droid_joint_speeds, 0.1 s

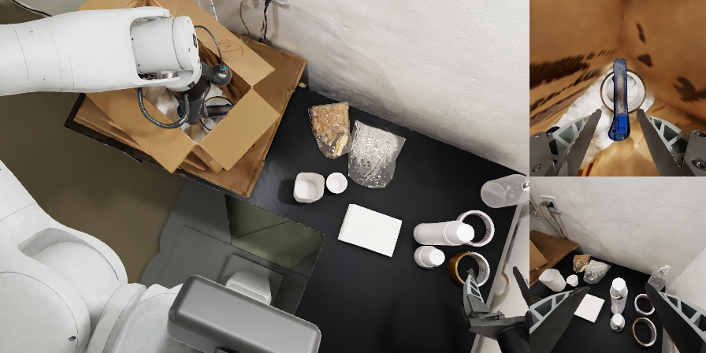R joints -144 -70 151 -128 22 30 60, 254 -386 343, 75 29 -59, 37 -93 1, 81. L joints -25 -31 51 -109 -63 48 -25, 369 240 257, 5 -9 -99, -89 -45 0, 53. Camera 146 9 1102, 15 6 -99, 39 -92 0

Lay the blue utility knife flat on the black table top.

[0.00, 0.00, 0.00, 0.00, 0.00, 0.00, 0.00, 0.00, -0.16, -0.12, 0.27, -0.02, -0.15, -0.10, 0.09, 0.37]
